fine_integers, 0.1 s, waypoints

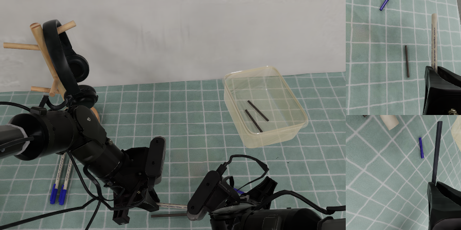R 211 -90 97, 40 -29 -87, 65 -57 50, 4. L 226 94 104, -22 -47 -85, -97 11 20, 8. Camera 35 38 641, 60 2 -80, -1 -100 -4
21071,-9019,9735,24200,11136,3503,402,22595,9404,10395,17961,-19000,2677,783

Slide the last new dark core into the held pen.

18901,-10159,11232,23075,11996,4271,0,22781,9014,10134,18002,-18712,2749,0
